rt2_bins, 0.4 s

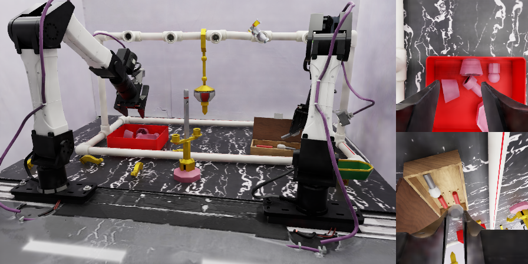R 361 -318 87, -19 20 -96, -95 21 23, 19. L 414 245 109, 77 1 -64, 0 -100 -1, 60. Camera -589 -155 383, 94 15 -31, 16 -99 0

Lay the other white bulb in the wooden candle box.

0 127 128 115 128 128 128 241 128 128 128 128 128 128 88
